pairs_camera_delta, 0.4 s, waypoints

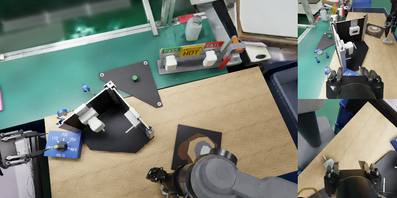R 19 274 622, -38 38 84, -78 -62 -7, 59. L -315 130 581, 66 -6 75, 39 88 -27, 48. Camera 768, 0 -29 -96

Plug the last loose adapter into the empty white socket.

R: position x=+32 y=+19 z=+6 rotation rx=+3.5 ry=+4.5 rz=-25.4 grip=+1 | L: position x=+0 y=+0 z=+0 grip=+1
